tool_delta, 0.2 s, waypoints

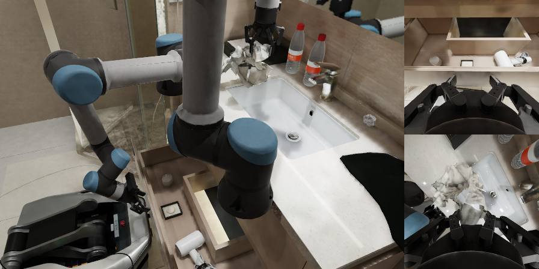R 217 433 998, -1 100 -5, 97 -1 -23, 55. L -253 1051 786, 60 77 23, 37 0 -93, 85. Camera 1270, 0 64 77, 100 0 0

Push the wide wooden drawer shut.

R513548565500506500461 L535500529501499501501
